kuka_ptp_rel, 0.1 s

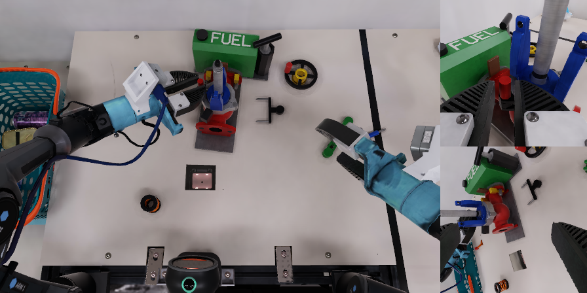R joints -21 50 -34 54 53 -5, 259 -210 200, 68 44 -58, -29 -56 -77, 93. L joints -11 110 -52 67 -51 -37, 417 39 118, 50 -81 -30, -85 -53 2, 20. Camera 106 -15 709, 28 1 -96, 0 -100 -1

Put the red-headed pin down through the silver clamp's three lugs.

R: GRIP(93.7)
L: PTP_REL {A1 0.14, A2 -0.12, A3 0.31, A4 0.01, A5 -0.14, A6 0.20}
